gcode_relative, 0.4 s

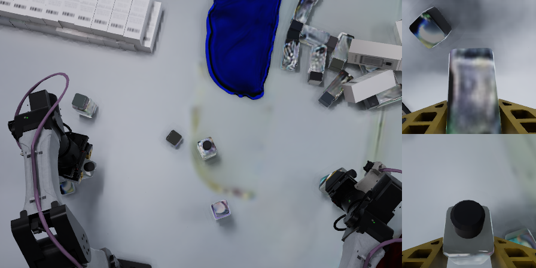R 300 -300 81, 49 11 -86, -41 -85 -34, 34. L 233 310 87, -18 -20 -96, 98 -11 -16, 34. Camera 146 10 1259, 18 3 -98, 17 -98 0

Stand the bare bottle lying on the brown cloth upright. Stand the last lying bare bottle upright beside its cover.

T1 G91 G1 X1.0 Y16.5 Z-4.4 A-9.8 B-9.1 C7.8 S0.0
T2 G91 G1 X-6.5 Y-2.2 Z-6.3 A-9.9 B-0.4 C1.7 S0.0
